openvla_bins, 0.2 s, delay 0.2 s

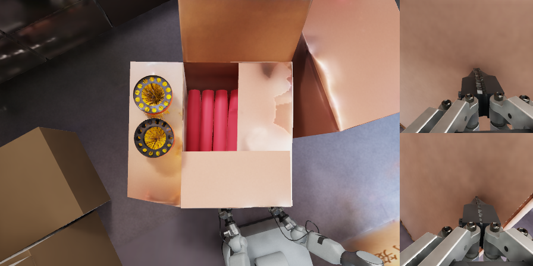R 406 384 1408, -55 -71 44, 68 -69 -26, 0. L 122 385 1386, -32 -84 44, 80 -48 -35, 0. Camera 1794, 0 -8 -100

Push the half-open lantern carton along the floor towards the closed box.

127 137 115 128 128 128 0 129 138 119 128 128 128 0
